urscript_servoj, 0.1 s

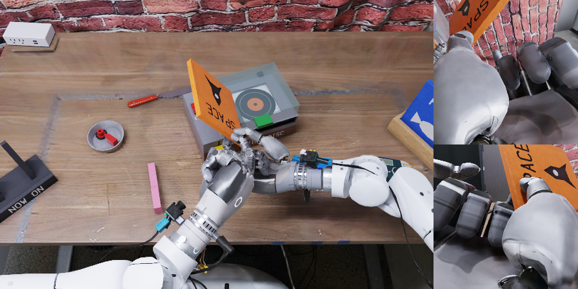R joints -45 -50 -31 -96 157 -46 -22, 481 -16 221, 46 69 56, 40 -72 57, 6, tips -53 -158 229, -54 -172 231, -28 -145 134, -8 -148 133, 10 -153 129. L joints 28 59 89 -138 154 25 -42, 426 7 263, 96 29 -3, 25 -75 61, 39, tips -70 143 219, -70 192 220, -32 146 134, -10 144 129, 6 152 117. Camera 40 13 880, 53 1 -85, 1 -100 0
servoj([-0.7857, -0.8681, -0.5458, -1.6763, 2.7430, -0.8018, -0.3834]) # right
rq_move(240) # right
set_thumb([-0.053, -0.158, 0.229]) # right
set_index([-0.054, -0.172, 0.231]) # right
set_middle([-0.028, -0.145, 0.134]) # right
set_ring([-0.008, -0.148, 0.133]) # right
set_little([0.010, -0.153, 0.129]) # right
servoj([0.4818, 1.0215, 1.5473, -2.4006, 2.6807, 0.4397, -0.7368]) # left
rq_move(151) # left
set_thumb([-0.070, 0.143, 0.219]) # left
set_index([-0.070, 0.192, 0.220]) # left
set_middle([-0.032, 0.146, 0.134]) # left
set_ring([-0.010, 0.144, 0.129]) # left
set_little([0.006, 0.152, 0.117]) # left

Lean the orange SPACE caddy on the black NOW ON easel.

rq_move(255) # right
set_thumb([-0.053, -0.157, 0.229]) # right
set_index([-0.053, -0.172, 0.231]) # right
set_middle([-0.028, -0.144, 0.134]) # right
set_ring([-0.008, -0.148, 0.132]) # right
servoj([0.4321, 1.0705, 1.5351, -2.3877, 2.5747, 0.4901, -0.6328]) # left
rq_move(147) # left
set_thumb([-0.069, 0.143, 0.219]) # left
